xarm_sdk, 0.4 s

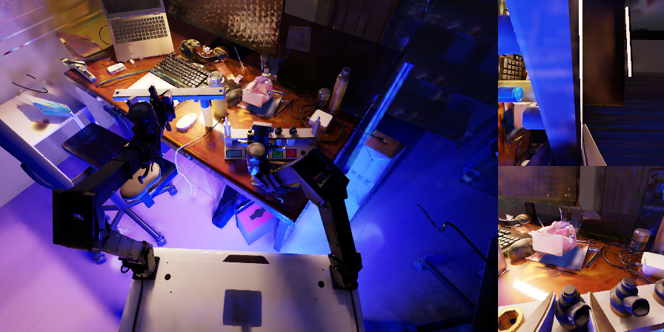R 473 -55 110, 99 -14 -6, -14 -99 0, 31. L 460 249 285, 99 -10 -1, 1 1 100, 17. Camera -177 -36 839, 56 3 -83, 5 -100 -1
right.set_servo_cartesian([472.6, -55.4, 109.6, 175.7, -86.4, -3.7])
right.set_gripper_position(298)
left.set_servo_cartesian([460.2, 248.6, 285.5, 90.3, 0.5, 84.1])
left.set_gripper_position(164)

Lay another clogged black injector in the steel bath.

right.set_servo_cartesian([472.3, -57.7, 108.2, 177.6, -86.6, -6.6])
right.set_gripper_position(443)
left.set_servo_cartesian([460.2, 248.6, 285.3, 90.3, 0.6, 84.1])
left.set_gripper_position(0)
